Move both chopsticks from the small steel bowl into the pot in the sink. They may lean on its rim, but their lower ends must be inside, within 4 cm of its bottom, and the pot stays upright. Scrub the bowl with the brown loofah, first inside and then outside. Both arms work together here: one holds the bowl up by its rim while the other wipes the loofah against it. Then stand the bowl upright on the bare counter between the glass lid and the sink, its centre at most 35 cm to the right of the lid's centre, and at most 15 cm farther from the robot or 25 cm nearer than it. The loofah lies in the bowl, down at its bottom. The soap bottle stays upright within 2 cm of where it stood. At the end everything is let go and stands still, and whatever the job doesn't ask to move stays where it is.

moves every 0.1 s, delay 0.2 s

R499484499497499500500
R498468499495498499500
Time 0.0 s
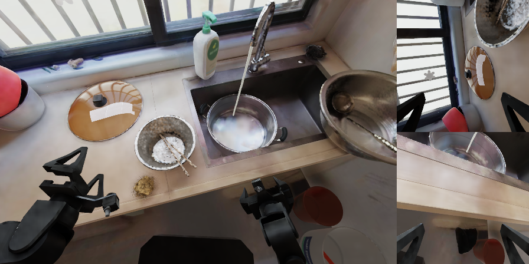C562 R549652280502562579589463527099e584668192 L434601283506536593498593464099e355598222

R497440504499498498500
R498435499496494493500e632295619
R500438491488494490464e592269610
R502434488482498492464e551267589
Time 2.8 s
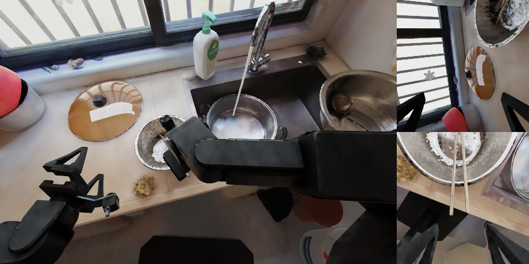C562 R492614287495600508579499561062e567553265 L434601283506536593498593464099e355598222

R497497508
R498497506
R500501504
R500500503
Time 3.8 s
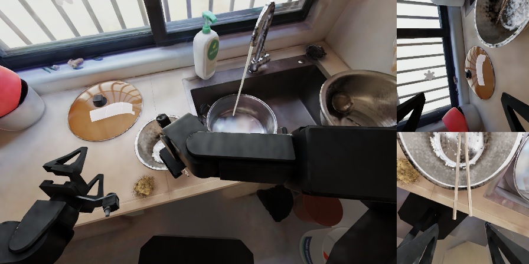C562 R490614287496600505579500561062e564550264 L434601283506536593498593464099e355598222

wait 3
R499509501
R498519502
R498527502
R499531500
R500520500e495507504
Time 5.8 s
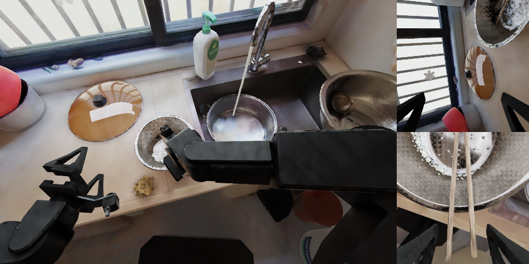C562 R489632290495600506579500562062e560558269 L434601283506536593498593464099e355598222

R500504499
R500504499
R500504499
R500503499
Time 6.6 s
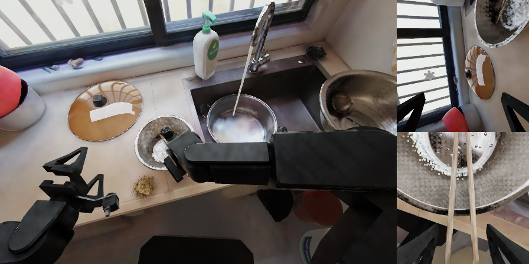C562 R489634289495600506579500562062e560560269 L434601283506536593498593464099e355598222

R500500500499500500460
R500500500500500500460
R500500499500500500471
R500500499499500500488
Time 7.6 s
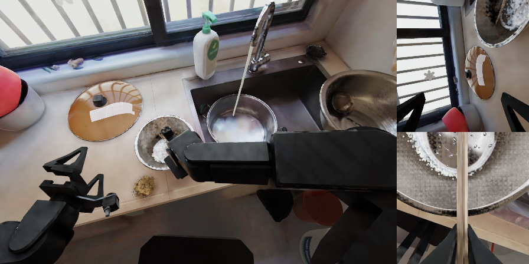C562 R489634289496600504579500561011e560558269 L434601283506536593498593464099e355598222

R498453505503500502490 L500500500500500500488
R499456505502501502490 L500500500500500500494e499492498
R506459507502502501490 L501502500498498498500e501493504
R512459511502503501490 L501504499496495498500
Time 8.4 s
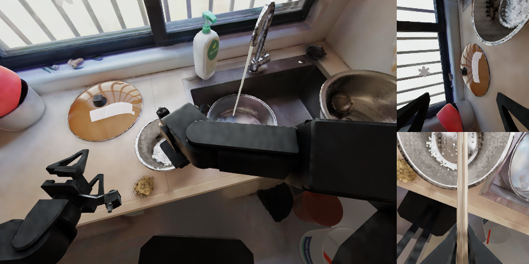C562 R493609291497600504580500560011e565546262 L433603283499543591506590458087e357595225

R528502515500506500490e517496491 L504506499495497498500
R527505515500506500490e515496492 L501507497495496498500
R531505516500505500490 L503510496493493495500
R538504522501507501490 L506510495492494496500
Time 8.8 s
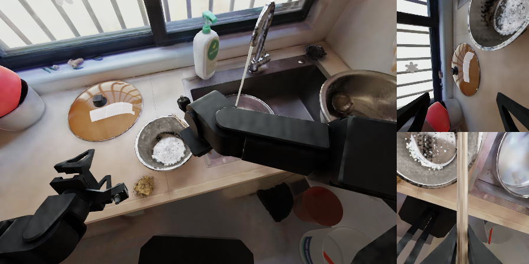C562 R503610295497600503583501556011e572546259 L436605284498548587516587453087e359587230

R531502518501507501490 L506507496495498498500
R528506515500506500490 L508509496494498497500
R530508516500505500490e514501494 L507510496493495495500
R539510521500507500490e518502492 L510508497493495496500
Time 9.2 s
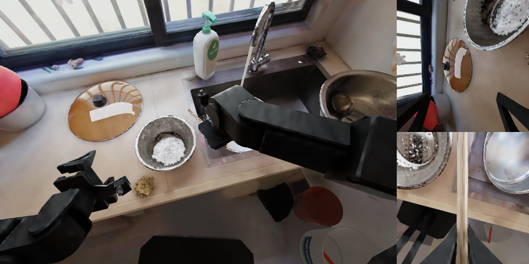C562 R513612301497600504585500552011e578546256 L436609283493557582528580446087e362574235

R533505516500507500490 L508506496495498498500
R529503516501506500490 L507506497495498497500
R530505517501505500490 L506508496493495494500
R539509521500508500490 L509508497493494494500e516482515
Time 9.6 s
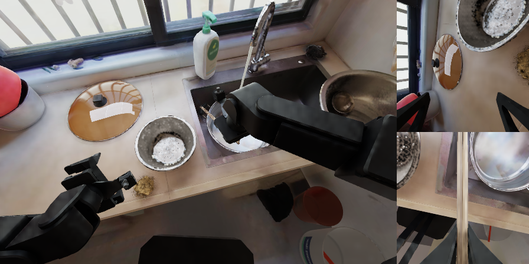C562 R523615306498600504588500548011e582548255 L438611282491564576537573443087e367567239

R532507516500507501490 L507505498495497497500e514481511
R529508515500506500490 L506506499495497498500
R530510517500505500490e508504497 L504508498494494495500
R538514521499507500490e509507498 L508510498492494494500
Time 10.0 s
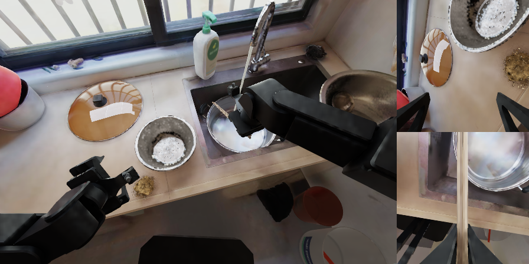C562 R532618311498600504590500543011e585550254 L440613281490570570546566440087e370563242

R532509515499507500490 L506508499494496496500e513484509
R527513515500507500490 L506505502496495496500e514481508
R525519516501506500490 L503505501495493497500
R530527519500507500490 L506508500493493494500
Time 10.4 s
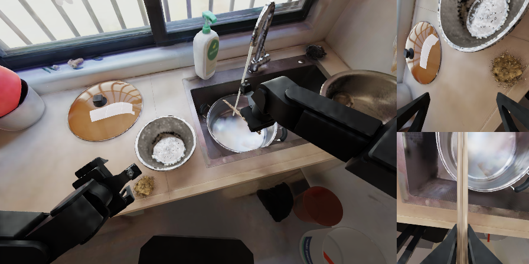C562 R542623317498600503592500539011e587553255 L442617280489578562555557439087e374561246

R524519512499505500490 L505506501495496496500e509490506
R519519512500506500490 L506506502496496496500e511487506
R515525514501505500490 L504505502495493496500
R515535515500505499490 L505508501493492494500
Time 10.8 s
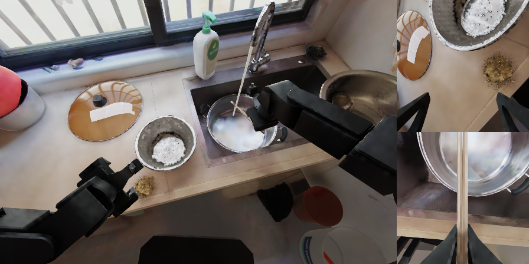C562 R547631322498600502594501534011e587558257 L444619279491583555563548438087e377559247

R511526509499504499490 L505505503496495496500e508493505
R502522508e497519508 L506506502496495496500e510491506
R497524510501501500490e495522509 L505505502495494496500
R494535510500503502490 L506507502493492494500
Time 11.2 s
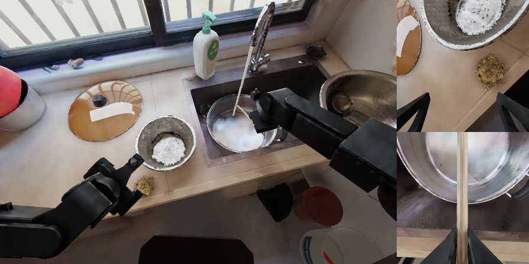C562 R553642326500600502596499529011e586566261 L446622278492588546571537441087e379557250

R496524506 L505505504496494495500
R496519509 L505507502496495495500e505498505
R496522512502502500490 L506509501494493494500e505499505
R494534511 L506507503495493495500
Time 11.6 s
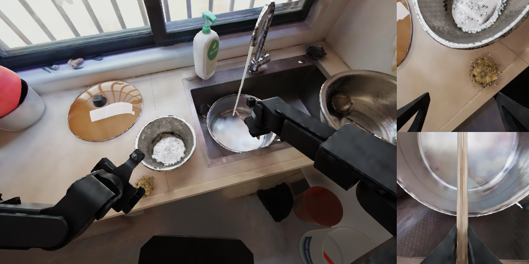C562 R551654328499600502596501527011e583574264 L447626277495593537579526444087e381558251

R495525505 L505505504496495496500
R498522507500502500490e493521505 L506508502495494495500
R500522512502503500490e492523505 L506509501494492494500
R495529511501503501490 L507510501494493494500e501510506
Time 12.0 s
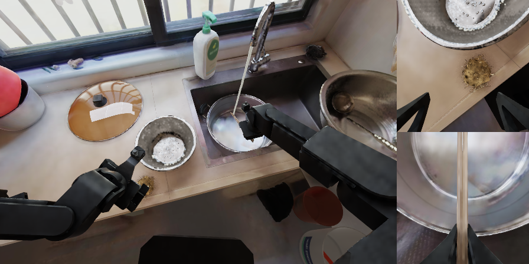C562 R550665331500600502597499526011e578582267 L448628277498595530584518450087e381560252

R494525507 L506508501495495495500e502505504
R496515509 L505505503497496497500
R501510510 L504506502496495497500
R502510509 L505506501496496497500
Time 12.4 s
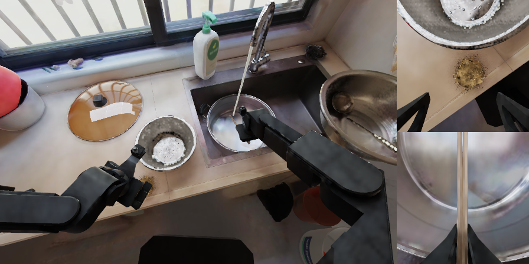C562 R548675332500600501597500524011e575589269 L450631277502597524589510454087e381563253

R500510507 L504505502497497497500
R498507506 L504504502498497497500
R499504506 L502504501497497498500
R499504506 L502504501497497498500
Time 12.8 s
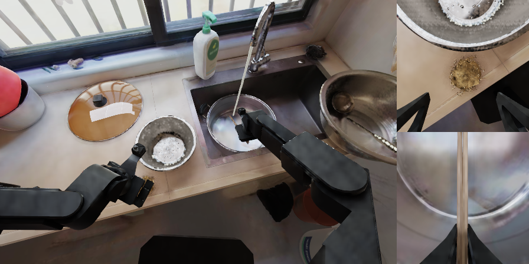C562 R548680335500600501597500524011e572593270 L451632276504598519591504458087e381566254

R499505505 L502504502498497498500
R498505505 L502504501498497498500
R499502504 L501503501498497499500
R499501503 L501502502
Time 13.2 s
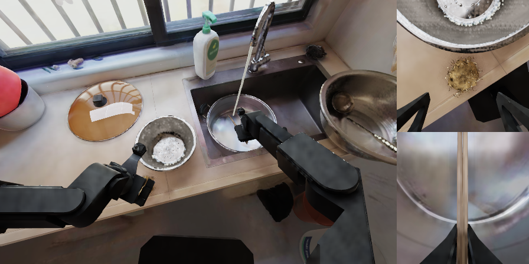C562 R548683336500600502597500524011e570594271 L452634276506598516592501460087e380568255

R500499502 L501501501
R499499502 L501501501
R499499502
R499499502
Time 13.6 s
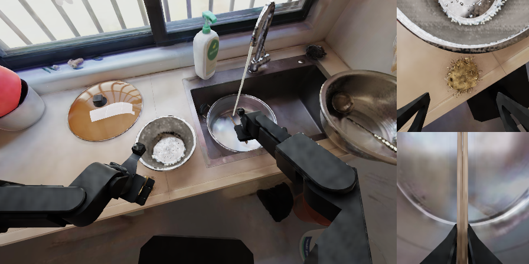C562 R548683336500600502597499523011e569595271 L452634276506599516592501462087e380568255

R499499501
R499499501
hold
hold
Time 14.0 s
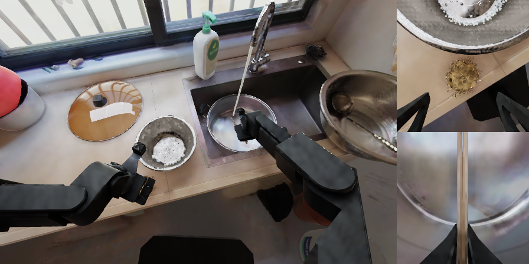C562 R548683336500600502597500523011e569595271 L452634277506599515593500462087e381568255

R499499501500500500526
R499499500500500500526
R500499500500500500522
hold
hold
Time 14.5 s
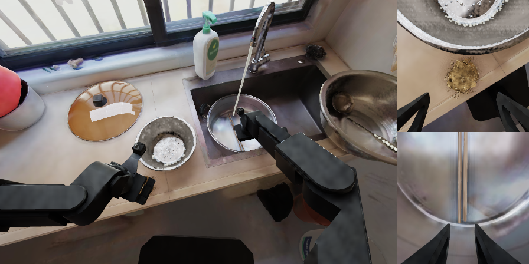C562 R547683337500600502597500523035e569595271 L452634277506599515593500462087e381568255

hold
hold
R497484499500500502500
R495469498501500503500
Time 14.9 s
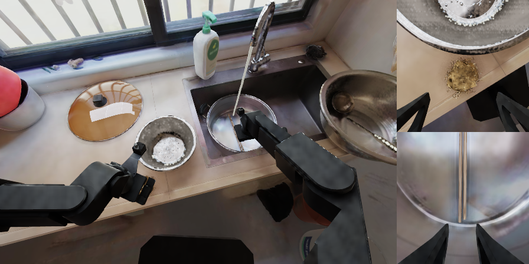C562 R547683337500600502597500523035e569594271 L452634277506599515593500462087e381568255

R491449498503500504500
R493439497503500505500
R490438495503499505525
R488440493503499505525e523473488
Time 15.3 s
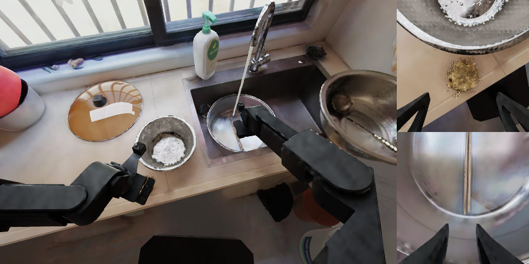C562 R544668336496600505597503523035e574586269 L452634277506599515593500462087e381568255

R480442489503499507515e522477488
R475444488505499509500
R466450484506498511500
R457456481507498512500
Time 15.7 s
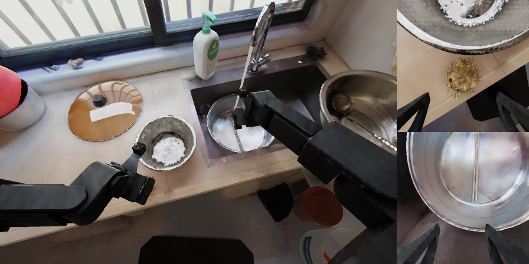C562 R538646334489599510597509522059e581576265 L452634277506599515593500462087e381568255

R460470479506498511500
R464479480505498510500
R470482482504499509500
R481488487503499506500e507508498
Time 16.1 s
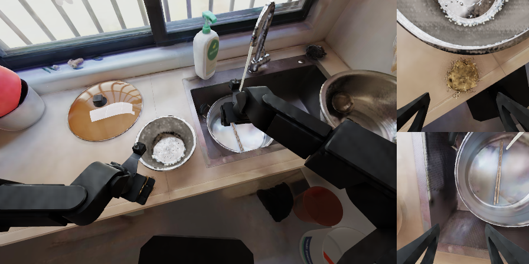C562 R521632329474595519595521523059e584572263 L452634277506599515593500462087e381568255

R479490487503499506500e505511499
R473493485503500508500
R468494481503498509500
R474494484503497507500
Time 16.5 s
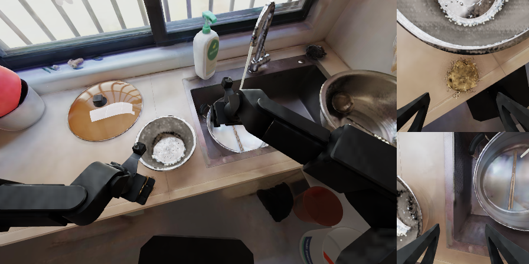C562 R514627327467591525593527523059e585574263 L452634277506599515593500462087e381568255

R477499485502498505500
R477503486502499505500
R476504486501497505500e496518504
R479505486500497504500e496517504
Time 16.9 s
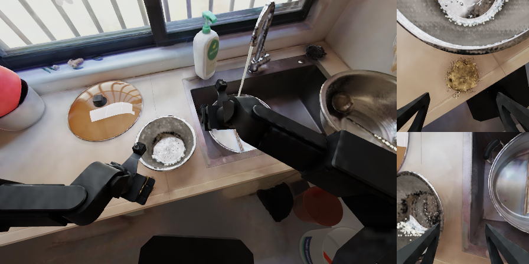C562 R506625324460586531591534524059e586577263 L452634277506599515593500462087e381568255

R484504490501498503500
R487502491501498502500
R488501491500498502500
R488503491500498502500
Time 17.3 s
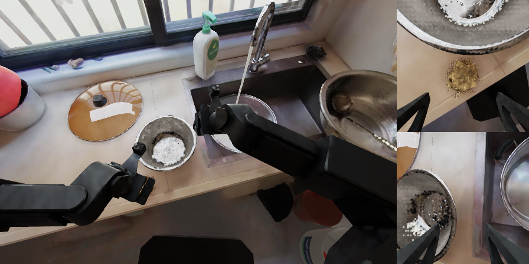C562 R500625321456583533589537526059e584582264 L452634277506599515593500462087e381568255

R487503491500498502500
R487503491500498502500
R490502492
R494503493
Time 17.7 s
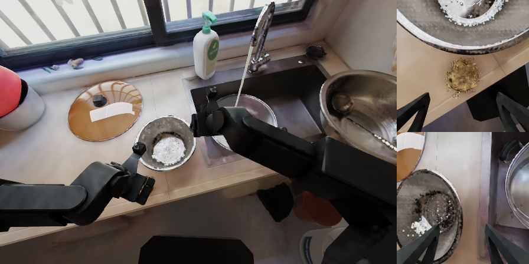C562 R497625320453581534588539527059e584583265 L452634277506599515593500462087e381568255

R496502495
R496502495
R496502495e499506501
R496502495e499506501
R496502496
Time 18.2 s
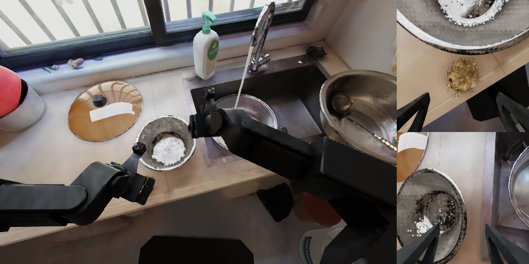C562 R496625320453581534588539527059e583584265 L452634277506599515593500462087e381568255

R498501498
hold
hold
hold
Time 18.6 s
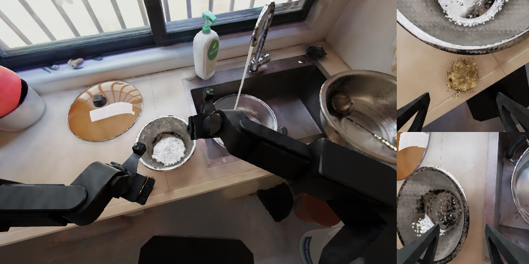C562 R495626319452581533587540528059e583586266 L452634277506599515593500462087e381569255

R496508500 L499508499
R493517500 L499515498
R491524501 L498521497
R492526505 L498521498
R495523509 L497521498
R498521512 L497518499
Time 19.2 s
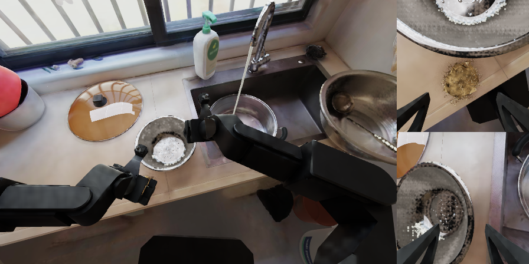C562 R491632318451581533586541530059e581589267 L453640277508598516593499462087e381572256

R500518511 L498514501
R502513509e497510501 L498509502
R502512508e497510501 L498508501
R502511507 L498508501
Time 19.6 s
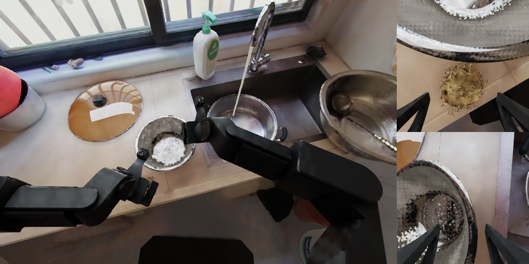C562 R489637320451581533587540530059e578592268 L452644276507599515593499463087e381576257

R501507509 L498509501
R501507509 L499509501
R501508509 L499509502
R501510508 L499509502
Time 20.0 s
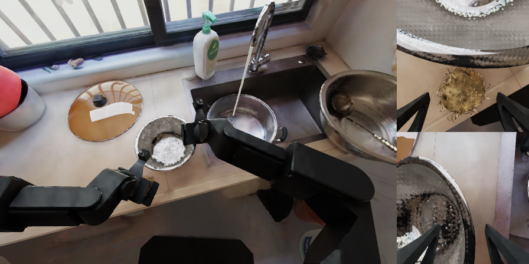C562 R488640321452581532587540530059e576595268 L452647277507599515593499463087e381577258

R502507508 L498507501
R504505506 L498504500
R504503506 L498502501
R504503505 L498502501
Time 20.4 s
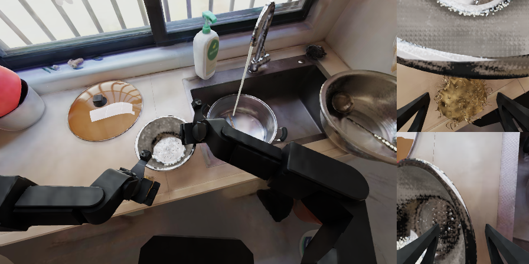C562 R487642322451581532587540529059e575596269 L452649277507599515593499463087e382579258

R505503505 L498502501
R505503505 L498502501
R504503504 L499502500
R503502503
R502501502
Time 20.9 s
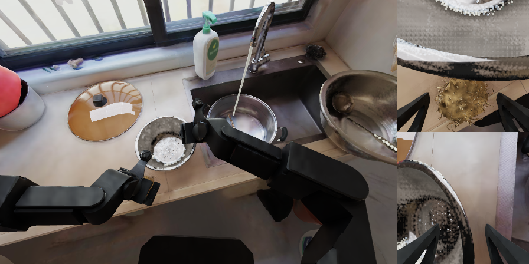C562 R487642323452581533587540529059e575596269 L452649277506599515593500463087e382579258

R502501501
hold
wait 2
R501501500500501500460 L500500500500500500460
R501501500500500500460 L500500500500500500460
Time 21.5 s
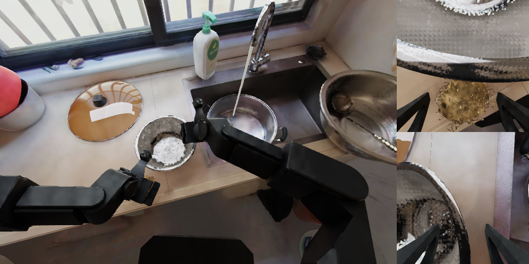C562 R488642323452581533587540528059e575596269 L452649277506599516593500463087e382579259

R500500499500500500460 L500500500500500500460
R500500500500500500474 L500500500500500500467
R499500499500500500491 L500500500500500500479
R500500500500500500491 L500500500500500500479
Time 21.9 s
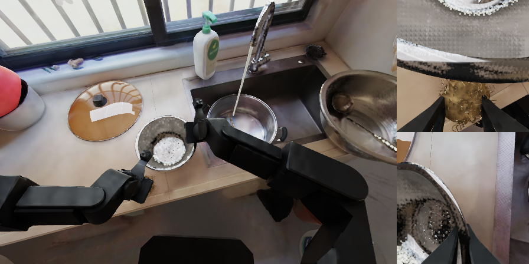C562 R488642323452581533587540528009e575596269 L452649277506599516593500463041e382579259

R500500499500500500491 L500500500500500500479
R500498500 L499489499
R500497499 L499478499500498500490
R500492500 L500464499500497499490
R500487500 L502455500501498499490
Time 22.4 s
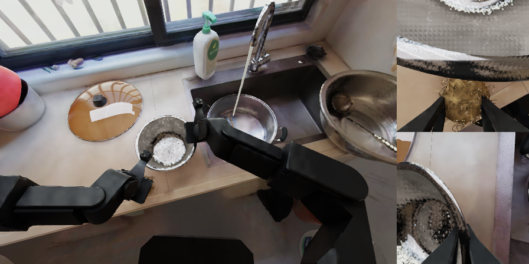C562 R488642323452581533587540528009e575596269 L452649277505599514593500463041e382578258

R499486500 L503461500503499498490
R497482501 L503463499502499498490
R496479500 L502462497500498499490
R496476501 L502453503502498499490
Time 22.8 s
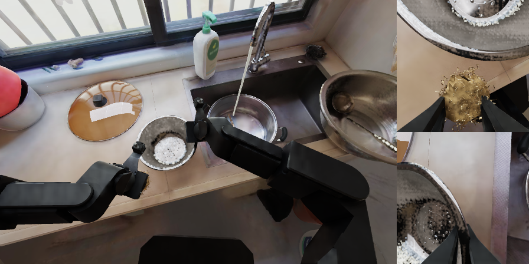C562 R488641323453582533588539527009e575595269 L451636277504599514595500468041e381570256

R496480500 L503468502
R495483501503499500491 L505475514502497498490
R494486501 L507475522500495497490
R492485500503499499491 L509470528501494497490
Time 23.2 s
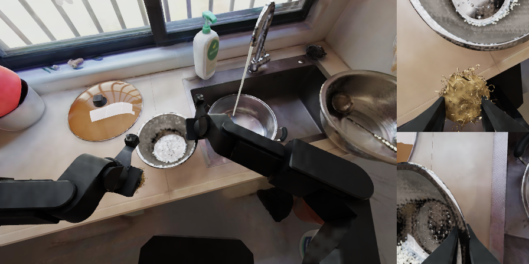C562 R489638324454583533589538526009e575593269 L451624278504599513596500471041e382562254

R491487501503499499491 L510478533502494496490e512483503
R489490500503498498491 L511490536501495496490e513491508
R491492501503499498491 L508495539501494498490
R492492501 L504497525501495498490
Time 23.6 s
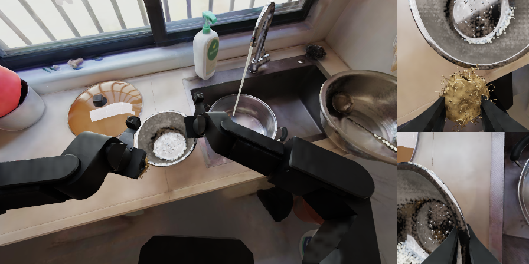C562 R489636325456583535589536526009e574591270 L455618287507599513597496476040e385559255

R493489502502499499491 L505499524500496498490
R493488503503499498491 L508498529500496497490
R492486505504500498491 L511496539500495497490
R493488503 L507496525500497498490
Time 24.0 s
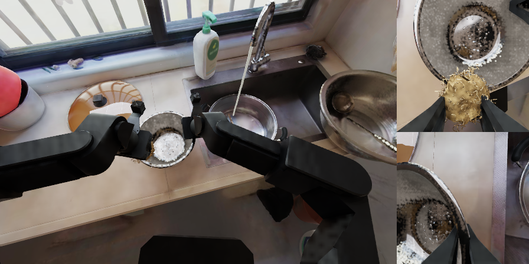C562 R487636325459584536590533527009e572590270 L459617300509599514598494482040e390558259

R494481503502500499491 L506502524500495498490
R495473504502500498491 L508507525499495498490
R493467505503499499491 L512509528499495498490
R493474504503499500491e494489501 L509504520500497498490
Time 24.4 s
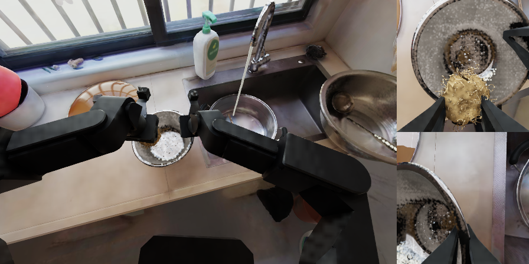C562 R487632325461585537592530527009e570587271 L463618310510598514599491487040e396560263

R495484502e496496501 L503507510
R495486501 L500512504
R494487500 L502514501
R494486500 L502510501500499499490
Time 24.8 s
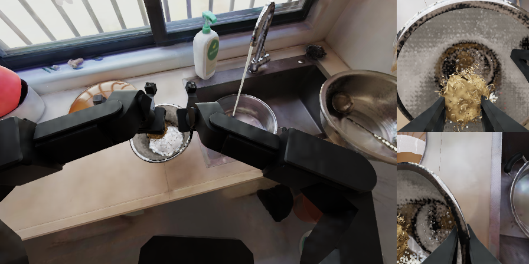C562 R487627326463585538592528528009e569583271 L465623315511598514599491489040e400563267

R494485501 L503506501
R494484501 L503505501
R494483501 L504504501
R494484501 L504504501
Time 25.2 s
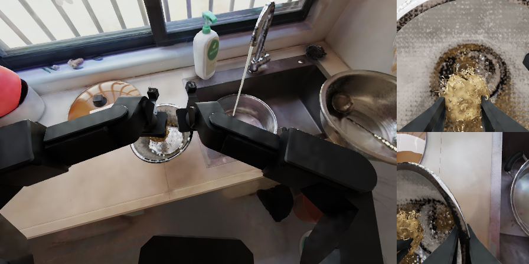C562 R487626326463585538592528528009e569583271 L466627315511598514599491490040e401566268

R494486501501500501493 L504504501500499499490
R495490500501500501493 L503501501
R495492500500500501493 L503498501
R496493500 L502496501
